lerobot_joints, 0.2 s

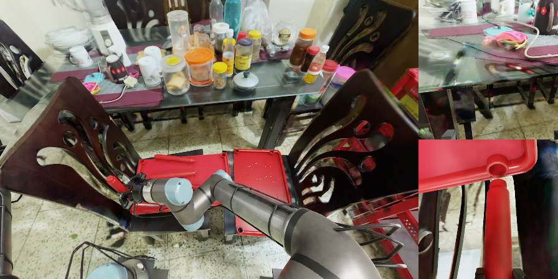R joints 136 -71 111 -186 -62 -18, 285 349 265, 16 85 -50, -98 18 0, 27. L joints 139 -100 113 -150 -130 -148, 374 703 436, 85 1 -52, 0 -100 -2, 87. Camera 61 -20 909, 60 6 -80, 6 -100 -3
{"right_j1.pos": 136.4, "right_j2.pos": -71.1, "right_j3.pos": 111.1, "right_j4.pos": -185.7, "right_j5.pos": -61.8, "right_j6.pos": -18.1, "right_grip.pos": 31, "left_j1.pos": 139.4, "left_j2.pos": -99.9, "left_j3.pos": 112.5, "left_j4.pos": -150.1, "left_j5.pos": -130.3, "left_j6.pos": -148.1, "left_grip.pos": 100}

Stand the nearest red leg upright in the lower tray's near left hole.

{"right_j1.pos": 136.4, "right_j2.pos": -70.9, "right_j3.pos": 111.2, "right_j4.pos": -185.8, "right_j5.pos": -61.7, "right_j6.pos": -18.0, "right_grip.pos": 0, "left_j1.pos": 139.4, "left_j2.pos": -99.9, "left_j3.pos": 112.5, "left_j4.pos": -150.1, "left_j5.pos": -130.3, "left_j6.pos": -148.1, "left_grip.pos": 100}
